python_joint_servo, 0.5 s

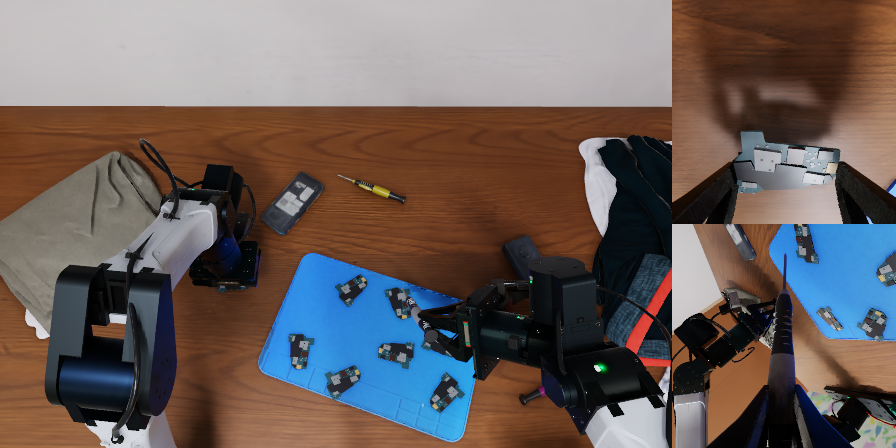R joints 11 57 38 -29 -43 87, 233 -86 184, 35 76 -55, -70 -17 -69, 15. L joints -5 112 74 -52 1 -4, 350 215 32, 1 -1 -100, -2 -100 1, 58. Camera 23 35 837, 48 1 -88, 1 -100 0
right.servo_j([0.191, 0.999, 0.664, -0.503, -0.750, 1.527])
right.gripper.move(0.015)
left.servo_j([-0.086, 1.963, 1.296, -0.900, 0.016, -0.073])
left.gripper.move(0.058)

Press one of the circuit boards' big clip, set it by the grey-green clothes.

right.servo_j([0.191, 0.992, 0.667, -0.492, -0.756, 1.531])
right.gripper.move(0.000)
left.servo_j([-0.078, 1.999, 1.270, -0.869, 0.007, -0.064])
left.gripper.move(0.047)
